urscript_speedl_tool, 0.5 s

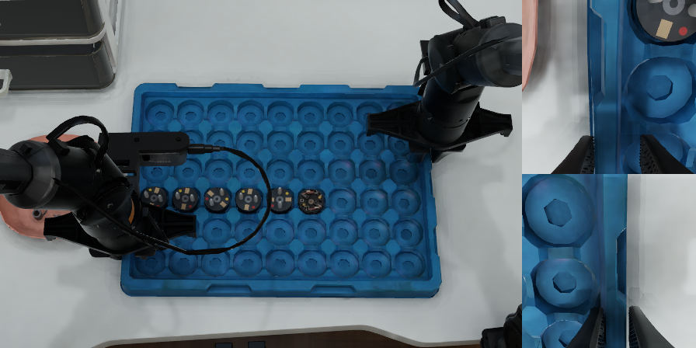R 203 940 448, 0 100 1, 100 0 -1, 12. L -152 942 323, 0 100 0, 100 0 2, 23. Camera 970, 0 91 40, 100 0 0

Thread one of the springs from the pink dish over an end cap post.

speedl(in_tool([0.000, -0.008, -0.002, 0.00, -0.01, 0.01]), a=5) # right
rq_move(255) # right
speedl(in_tool([0.041, -0.066, -0.064, 0.00, 0.01, -0.33]), a=5) # left
rq_move(211) # left
